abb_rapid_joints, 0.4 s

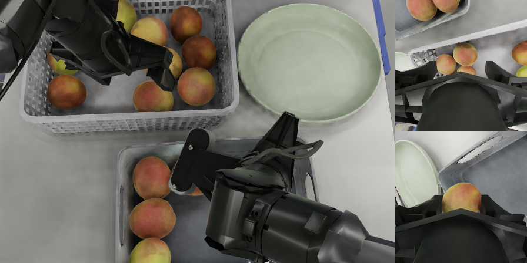R joints 57 98 -69 -38 65 11, 280 -74 100, 54 -21 -82, -73 38 -57, 51. L joints -19 114 -102 -15 70 -1, 409 101 111, 13 -31 -94, 27 93 -27, 83. Camera 3 1 726, 47 2 -88, 1 -100 -2
T_ROB_R: MoveAbsJ [57.0,97.9,-69.3,-38.0,64.9,11.4], vmax, fine, tool0;
T_ROB_R: g_MoveTo 51.3;
T_ROB_L: MoveAbsJ [-19.0,113.9,-101.8,-15.2,69.9,-0.8], vmax, fine, tool0;
T_ROB_L: g_MoveTo 83.3;

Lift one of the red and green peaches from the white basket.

T_ROB_R: MoveAbsJ [57.2,99.1,-69.4,-44.5,66.2,13.5], vmax, fine, tool0;
T_ROB_R: g_MoveTo 47.0;
T_ROB_L: MoveAbsJ [-19.7,113.8,-102.5,-11.9,67.4,0.1], vmax, fine, tool0;
T_ROB_L: g_MoveTo 84.3;
